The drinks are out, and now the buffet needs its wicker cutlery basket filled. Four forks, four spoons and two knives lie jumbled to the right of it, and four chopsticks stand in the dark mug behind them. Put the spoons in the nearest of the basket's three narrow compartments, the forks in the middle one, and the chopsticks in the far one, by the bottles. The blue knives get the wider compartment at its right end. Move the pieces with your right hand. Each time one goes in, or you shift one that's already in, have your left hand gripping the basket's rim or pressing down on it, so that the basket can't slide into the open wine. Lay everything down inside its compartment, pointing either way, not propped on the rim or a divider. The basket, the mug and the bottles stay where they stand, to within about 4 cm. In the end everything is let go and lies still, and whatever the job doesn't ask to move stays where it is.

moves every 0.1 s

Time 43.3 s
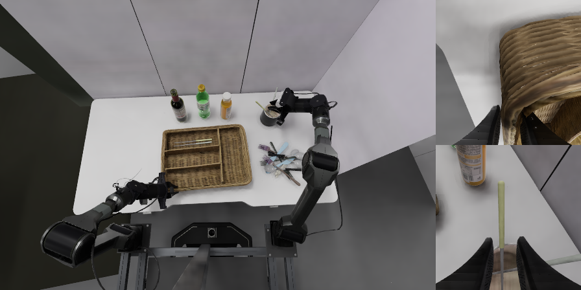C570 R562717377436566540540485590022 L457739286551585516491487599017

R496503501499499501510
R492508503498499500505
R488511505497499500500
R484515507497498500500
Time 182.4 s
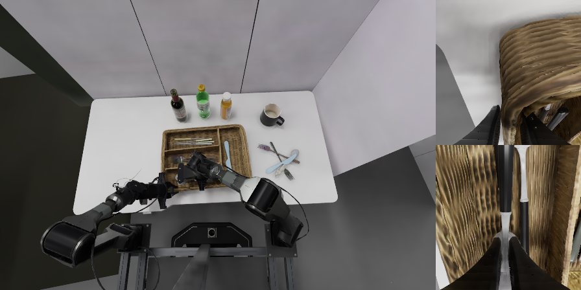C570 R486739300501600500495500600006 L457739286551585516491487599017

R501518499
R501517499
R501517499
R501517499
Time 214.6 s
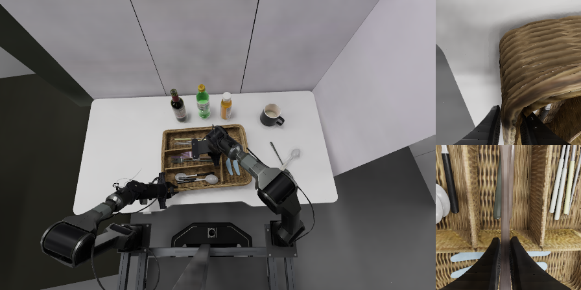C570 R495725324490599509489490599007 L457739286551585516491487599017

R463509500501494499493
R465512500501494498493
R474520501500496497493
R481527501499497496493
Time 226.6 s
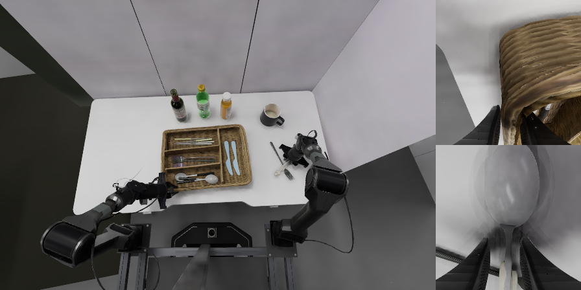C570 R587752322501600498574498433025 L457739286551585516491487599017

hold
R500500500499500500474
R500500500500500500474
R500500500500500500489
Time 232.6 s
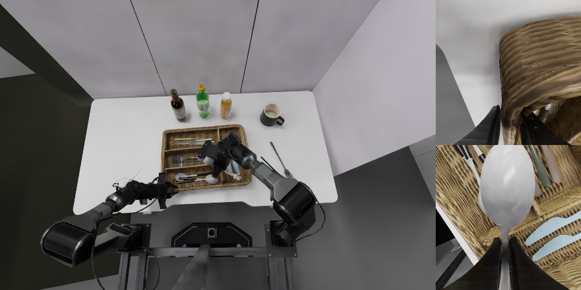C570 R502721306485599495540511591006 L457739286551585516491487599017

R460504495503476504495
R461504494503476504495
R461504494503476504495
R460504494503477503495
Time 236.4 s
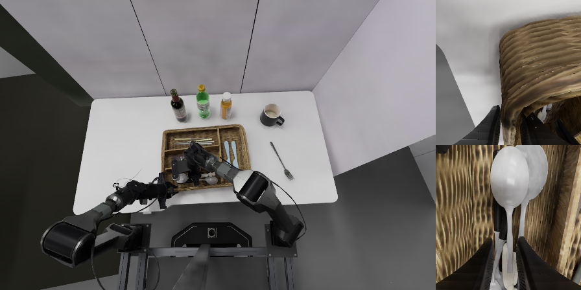C570 R475742302489598485483513598019 L457739286551585516491487599017

R499498501
R499494501501500501500
R499490501
R500479500502500502500
R500468500503500504500
R501458501504501506500
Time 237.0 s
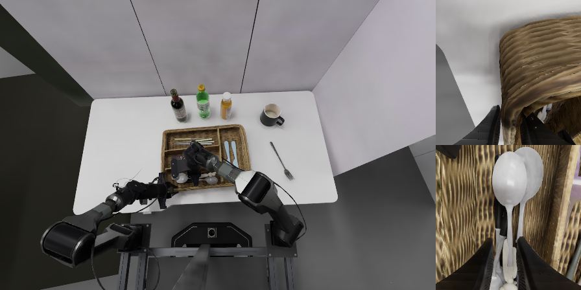C570 R475736302486598487483511598019 L457739286551585516491487599017

R503455501505502506500
R511462502504504505500
R519471502502507503500
R532484503500510500500
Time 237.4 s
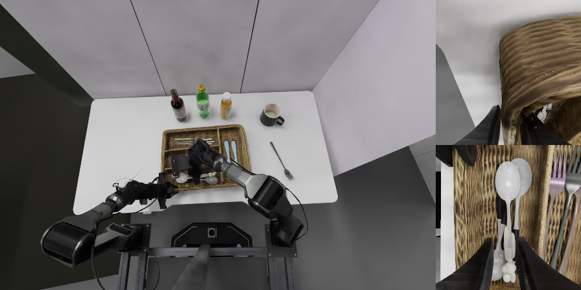C570 R477725302480598492487506599019 L457739286551585516491487599017

R540492506498514498500
R545497508498515497500
R545498509498516496500
R545498510499516496500
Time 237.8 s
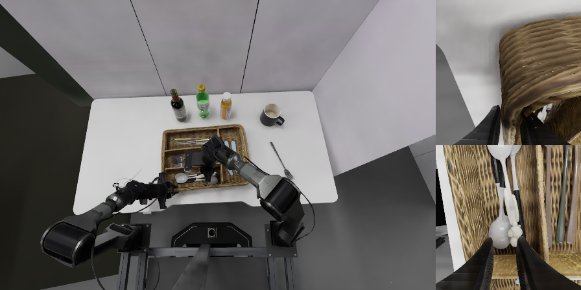C570 R491723304483598491504510599019 L457739286551585516491487599017

R545499510499516496500
R546499510500516496500
R545499510500516497500
R545499509500516497500
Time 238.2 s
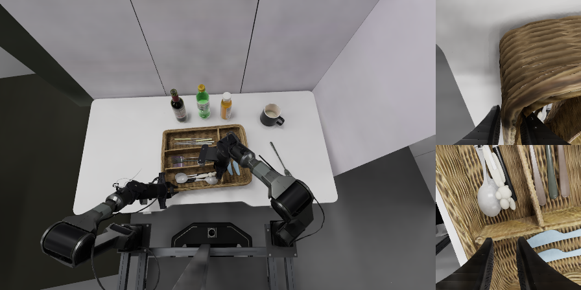C570 R505723307485599492522511597019 L457739286551585516491487599017

R545499509500516496500
R546499509500516496500
R546500509500516496500
R547500508500516496500
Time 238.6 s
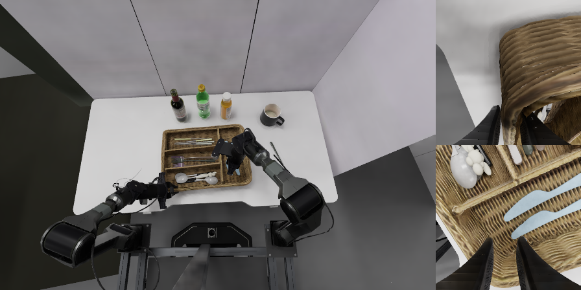C570 R519723310488599493540511591019 L457739286551585516491487599017

R546500508500515496500
R547500507500515496500
R547500507500516496500
R547500506500516496500
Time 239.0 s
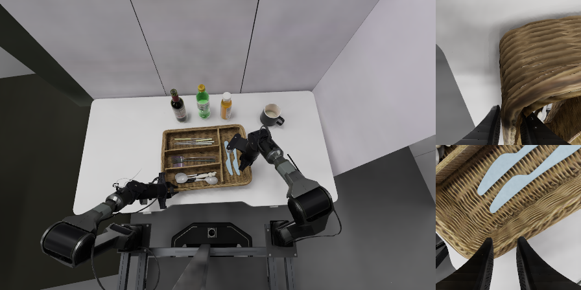C570 R533723313490599495556510583019 L457739286551585516491487599017

R546500506500516496500
R546500506500515496500
R547500506500515496500
R547500505500516495500
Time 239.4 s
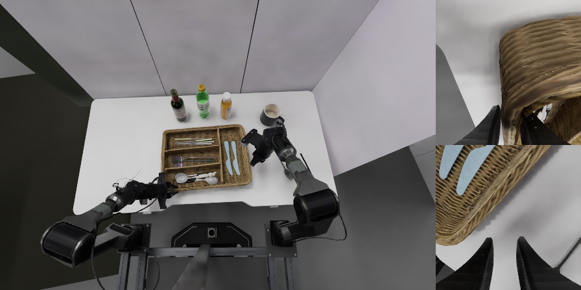C570 R547723317493600497570507571019 L457739286551585516491487599017

R547500504500516495500
R547500504500516496500
R547501504500515496500
R532500501500510497500
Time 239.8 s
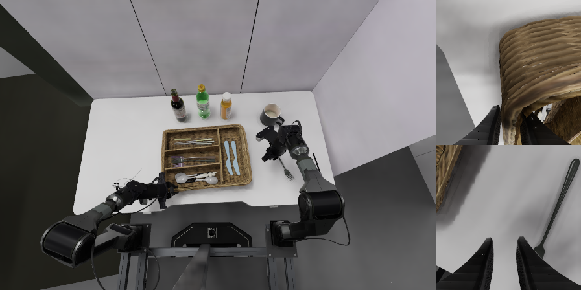C570 R560723319496600498581505559019 L457739286551585516491487599017

R528500502500509497500
R528500503500509497500
R528500504500510497500
R521500503500507498500
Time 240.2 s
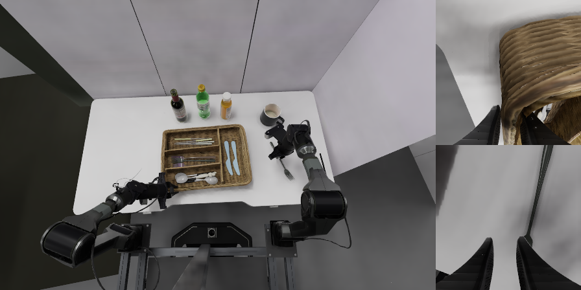C570 R569724320498600498587502549019 L457739286551585516491487599017

R518500503500506498500
R517500502500505498500
R517500502500505498500
R516500502500504498500
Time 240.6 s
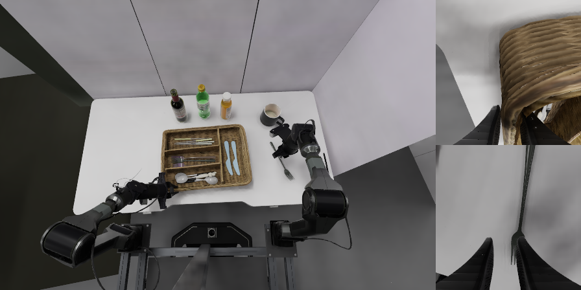C570 R573724321499600498589502545019 L457739286551585516491487599017

R514500502500504498500
R513500502500504498500
R513500502500504498500
R513500502500504499500
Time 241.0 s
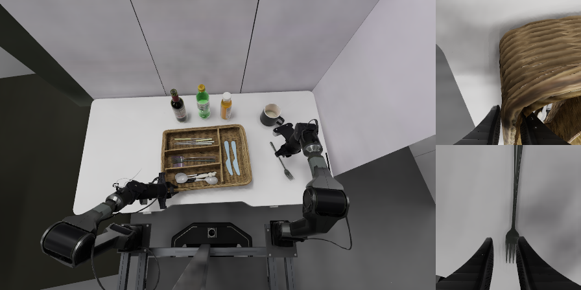C570 R576724322500600499591501541019 L457739286551585516491487599017

R510500502
R507500501
R504500500
R504499500
R504500500
R504500500
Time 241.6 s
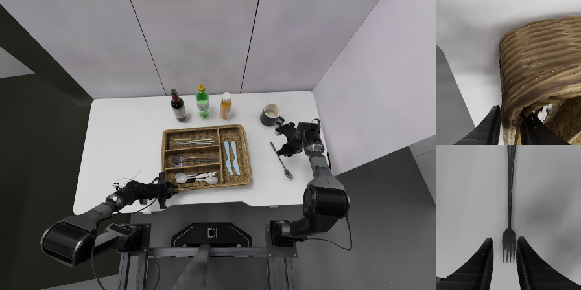C570 R578724322500600499592501539019 L457739286551585516491487599017

R503499500
R502499500
hold
hold
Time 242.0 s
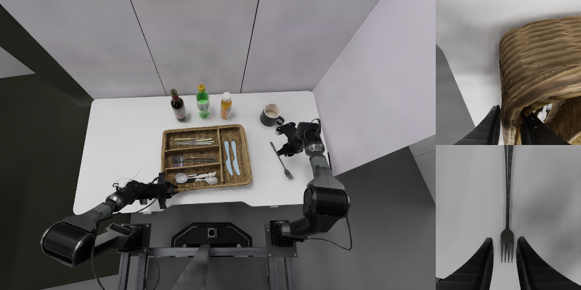C570 R578724322500600499592500539019 L457739286551585516491487599017

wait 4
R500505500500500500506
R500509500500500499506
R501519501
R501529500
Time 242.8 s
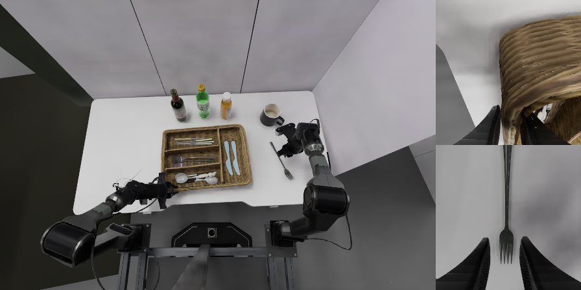C570 R579727322501600498592500539024 L457739286551585516491487599017

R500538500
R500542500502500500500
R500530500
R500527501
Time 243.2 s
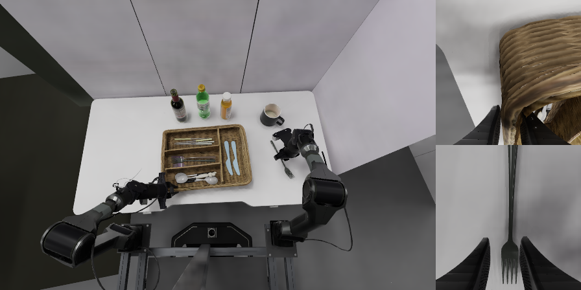C570 R579738322501600498592500539024 L457739286551585516491487599017

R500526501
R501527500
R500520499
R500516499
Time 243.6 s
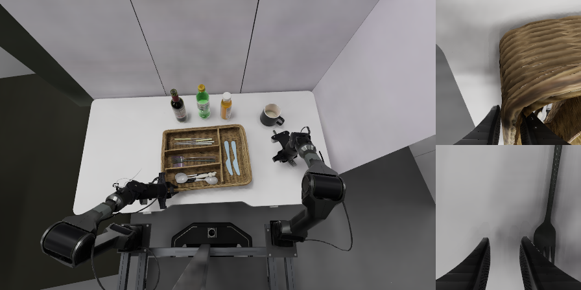C570 R579745322501600499592499539024 L457739286551585516491487599017

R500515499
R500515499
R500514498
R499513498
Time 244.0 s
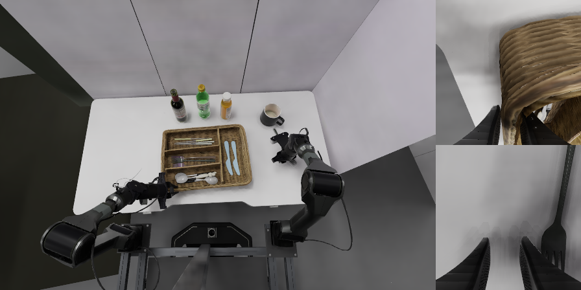C570 R579748322501600499592499539025 L457739286551585516491487599017

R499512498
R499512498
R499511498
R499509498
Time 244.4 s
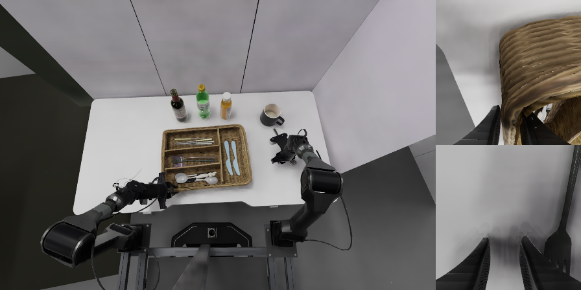C570 R579751322501600499592499539025 L457739286551585516491487599017

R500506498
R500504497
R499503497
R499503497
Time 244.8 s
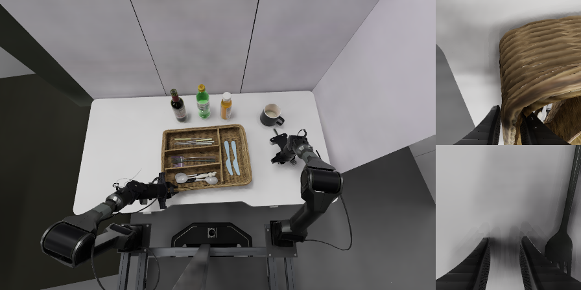C570 R579752322501600499592499539025 L457739286551585516491487599017

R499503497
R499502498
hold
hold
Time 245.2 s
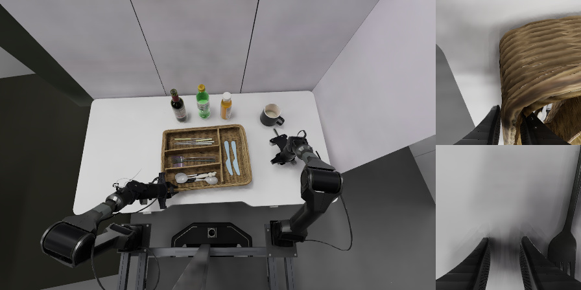C570 R579753322501600499592499539025 L457739286551585516491487599017

hold
R500495500
R500491500
R500481501
R500471502
R502463507
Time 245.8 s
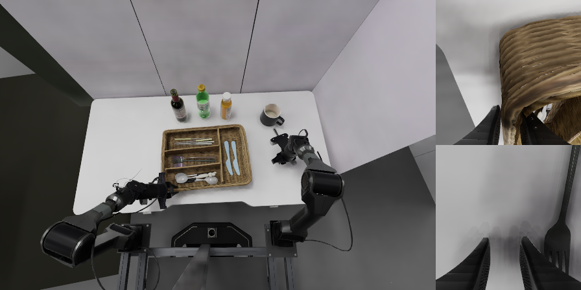C570 R579748322501600499592499539025 L457739286551585516491487599017

R504459512501501500500
R506459519502501500500
R508461523
R509462526502500500500
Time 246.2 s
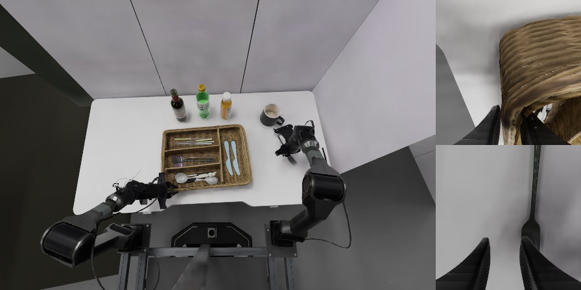C570 R582736328502600501593497538025 L457739286551585516491487599017

R510463526502499500500
R510466526
R510468525501499501500
R506479516
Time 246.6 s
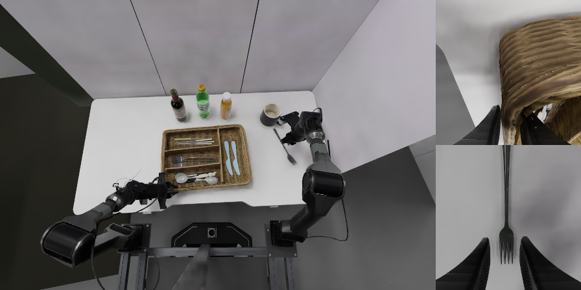C570 R585726338503600504592495538025 L457739286551585516491487599017

R502489507
R499496501
R498497500
R498497501
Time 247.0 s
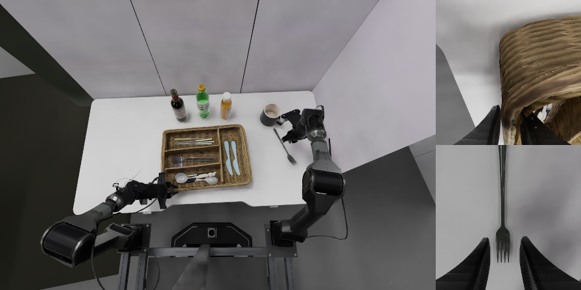C570 R586725338503600504592496539025 L457739286551585516491487599017

R498497501
R499498501
hold
hold
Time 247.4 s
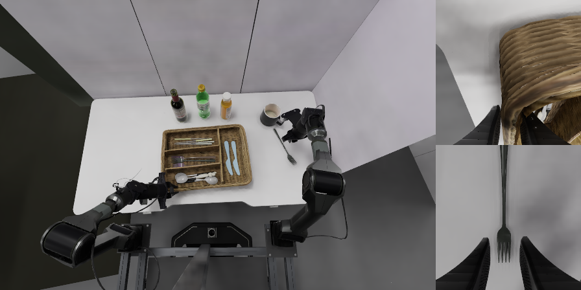C570 R585724339502600504592496539025 L457739286551585516491487599017

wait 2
R500505500
R500509500
R500519500499500500500
R500528499
R500538499498500500500
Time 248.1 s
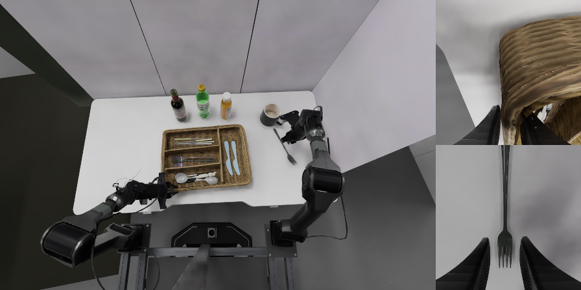C570 R585730338502600502592498539025 L457739286551585516491487599017

R500542499498501500500
R500530500
R501527500
R501526500
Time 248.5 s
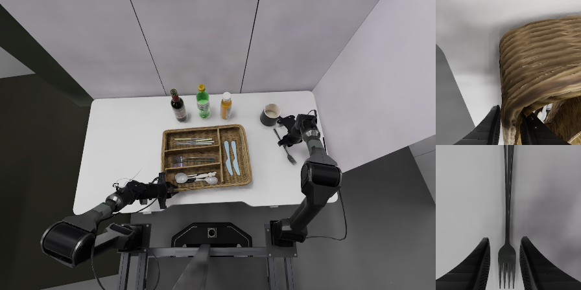C570 R585740338501600500592499539025 L457739286551585516491487599017

R501527500500500500500
R501520499
R501517499
R501515499
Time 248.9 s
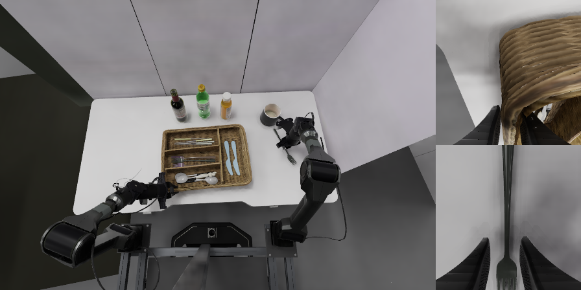C570 R585746339501600499592499539025 L457739286551585516491487599017

R500516499
R500515498
R500513498
R501512498
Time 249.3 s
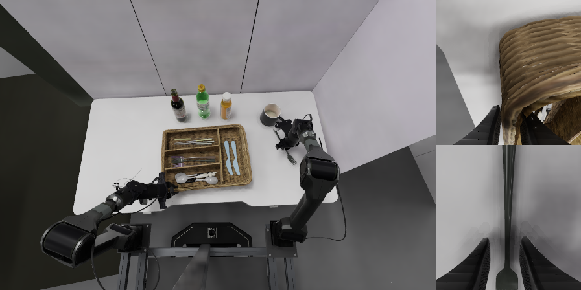C570 R585750339501600500592499539025 L457739286551585516491487599017

R501512498
R501512498
R500509498
R500506498
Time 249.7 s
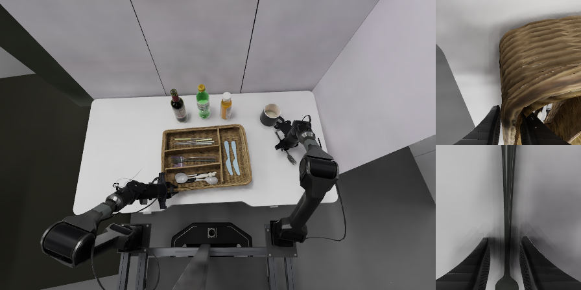C570 R585752339501600500592500539025 L457739286551585516491487599017

R500503498
R500503498
R500503498
R500502498
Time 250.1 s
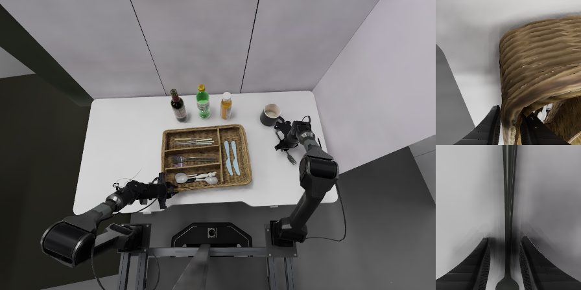C570 R585753338501600500592500539025 L457739286551585516491487599017

hold
hold
hold
hold
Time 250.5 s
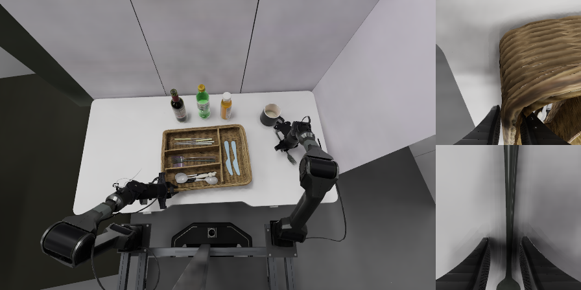C570 R585753338501600500592500539025 L457739286551585516491487599017

R501500500499500500475
R500500500499500500475
R500499500500500500490
hold
